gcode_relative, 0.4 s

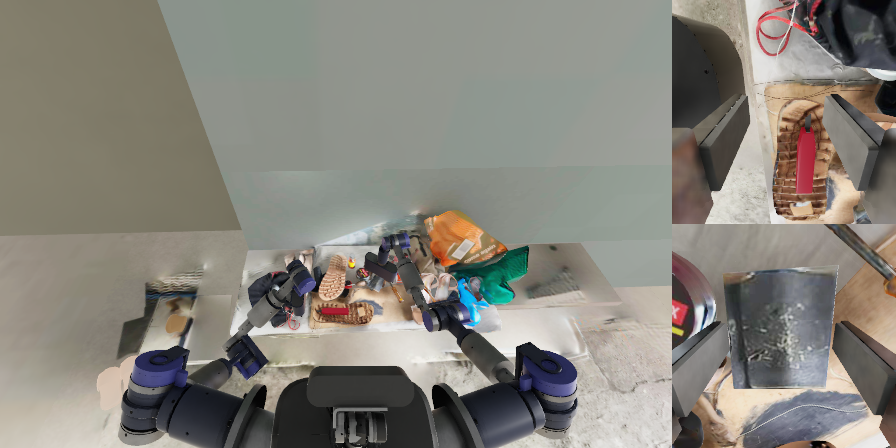R 618 -182 48, -1 0 -100, -56 -83 1, 64. L 430 167 170, 0 0 -100, 100 -1 0, 44. Camera -108 40 1339, 65 -1 -76, -1 -100 1

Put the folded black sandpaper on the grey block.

T1 G91 G1 X-3.5 Y-0.2 Z-5.4 A0.1 B-0.2 C0.0 S27.9
T2 G91 G1 X0.0 Y0.0 Z0.0 A0.0 B0.0 C0.0 S41.9
